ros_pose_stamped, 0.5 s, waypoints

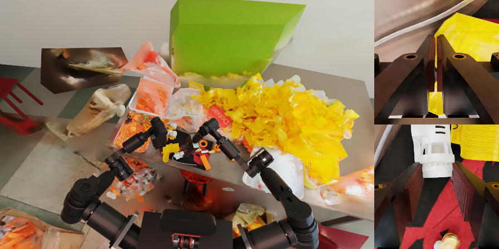R 486 64 30, 4 31 -95, 93 34 15, 30. L 491 223 27, 0 1 -100, 51 -86 -1, 1. Camera -108 8 1295, 55 4 -84, 10 -99 2
right_pose: {position: {x: 0.4860, y: 0.0642, z: 0.0298}, orientation: {x: -0.557, y: -0.816, z: -0.139, w: 0.073}}
right_gripper: {position: 0.0296}
left_pose: {position: {x: 0.4907, y: 0.2226, z: 0.0269}, orientation: {x: -0.964, y: -0.267, z: -0.002, w: 0.004}}
left_gripper: {position: 0.0015}

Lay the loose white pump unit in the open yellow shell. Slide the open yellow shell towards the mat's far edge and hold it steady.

right_pose: {position: {x: 0.5181, y: 0.0890, z: 0.0613}, orientation: {x: -0.593, y: -0.790, z: -0.141, w: 0.066}}
right_gripper: {position: 0.0179}
left_gripper: {position: 0.0000}
